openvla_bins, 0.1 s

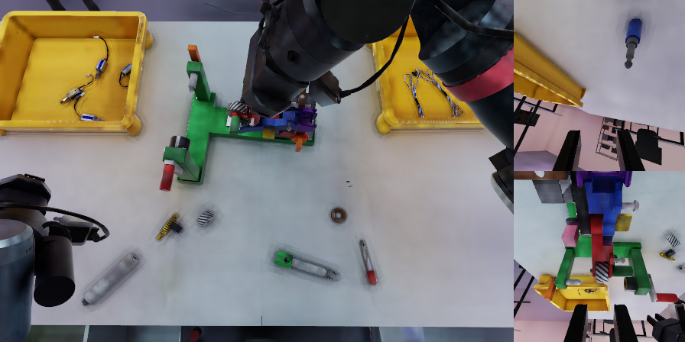R -12 -125 438, -47 17 87, -12 96 -25, 22. L -399 52 471, -56 -24 79, -42 91 -1, 31. Camera 602, 0 -29 -96

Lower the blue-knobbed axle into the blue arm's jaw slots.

128 128 128 128 128 128 117 131 132 130 119 132 123 176
